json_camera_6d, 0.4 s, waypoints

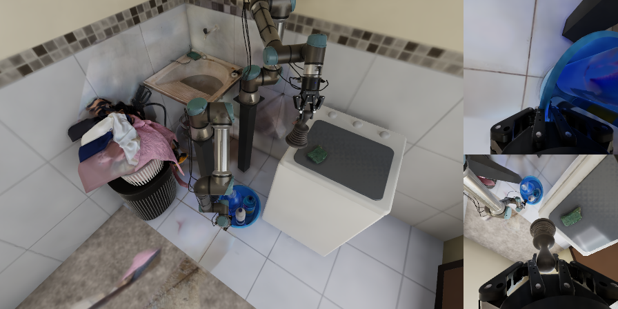R 333 -169 966, -2 94 35, 99 -4 15, 41. L -20 581 1827, 16 34 93, 41 -88 25, 9. Camera 1001, 0 -61 -79
{"right": {"position": [0.333, -0.169, 0.966], "rotation": [-0.157, -0.346, 0.925, 0.987, -0.039, 0.153], "gripper": 0.041}, "left": {"position": [-0.020, 0.581, 1.827], "rotation": [-0.897, -0.342, 0.279, 0.411, -0.878, 0.246], "gripper": 0.009}}

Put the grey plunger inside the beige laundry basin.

{"right": {"position": [0.143, -0.219, 0.917], "rotation": [0.128, -0.265, 0.956, 0.950, 0.308, -0.042], "gripper": 0.001}, "left": {"position": [-0.020, 0.582, 1.827], "rotation": [-0.897, -0.342, 0.278, 0.411, -0.877, 0.248], "gripper": 0.000}}
